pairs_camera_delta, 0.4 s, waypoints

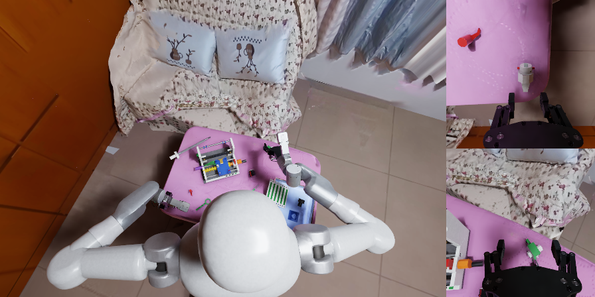R 253 -20 1121, -14 -53 83, 98 -19 4, 69. L -284 279 1150, 3 37 93, -34 88 -33, 38. Camera 1262, -2 -37 -93

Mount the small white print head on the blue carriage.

R: position x=+0 y=+0 z=+0 rotation rx=+0.1 ry=+0.0 rz=+0.0 grip=+1 | L: position x=+2 y=+24 z=+58 rotation rx=-0.1 ry=+0.0 rz=+0.2 grip=-1
